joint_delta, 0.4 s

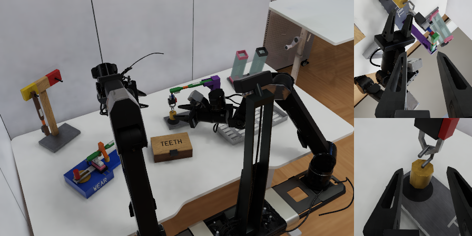R joints 39 127 -51 -66 -2 -10, 422 6 64, 78 59 -20, 62 -77 16, 49. L joints -8 112 -104 45 -44 -81, 401 151 187, 30 -75 -59, 73 -23 65, 35. Camera -504 504 922, 68 -36 -65, -48 -88 -1

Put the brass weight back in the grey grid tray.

R502476539488498500501 L500500500500500500501
